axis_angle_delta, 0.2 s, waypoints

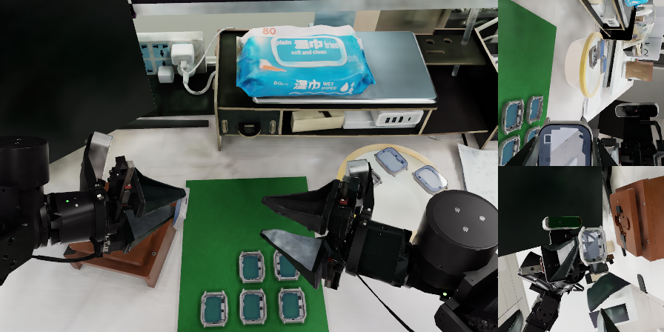R 305 -17 186, 42 90 -11, -23 -1 -97, 48. L 356 102 145, 35 -85 -41, 10 -40 91, 36. Camera 72 19 604, 59 -3 -80, -5 -100 0

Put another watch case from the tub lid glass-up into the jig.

right position: 0.0 0.0 0.0; rotation: -0.19 -0.10 -0.98 0.1; gripper: 4.8
left position: 0.2 1.4 -1.2; rotation: 0.90 -0.20 -0.39 6.8; gripper: 2.6
